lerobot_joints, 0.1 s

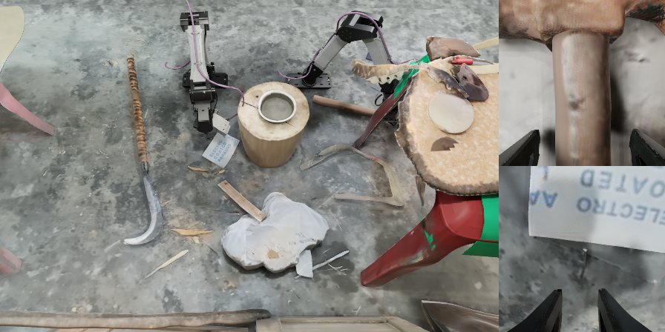R joints 6 97 61 -56 0 -64, 277 -201 67, -2 -1 -100, 94 -33 -2, 24. L joints 61 109 56 -12 -5 -8, 186 591 17, 13 42 -90, 94 -33 -2, 62. Camera 1056 -48 1297, -45 1 -89, 0 100 1
{"right_j1.pos": 5.9, "right_j2.pos": 96.9, "right_j3.pos": 61.1, "right_j4.pos": -55.7, "right_j5.pos": 0.3, "right_j6.pos": -64.4, "right_grip.pos": 27, "left_j1.pos": 60.7, "left_j2.pos": 108.6, "left_j3.pos": 56.2, "left_j4.pos": -11.9, "left_j5.pos": -4.9, "left_j6.pos": -8.5, "left_grip.pos": 69}

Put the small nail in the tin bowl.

{"right_j1.pos": 5.9, "right_j2.pos": 97.0, "right_j3.pos": 61.5, "right_j4.pos": -55.4, "right_j5.pos": 0.2, "right_j6.pos": -64.4, "right_grip.pos": 26, "left_j1.pos": 60.2, "left_j2.pos": 96.3, "left_j3.pos": 56.4, "left_j4.pos": -24.1, "left_j5.pos": -5.5, "left_j6.pos": -9.4, "left_grip.pos": 70}
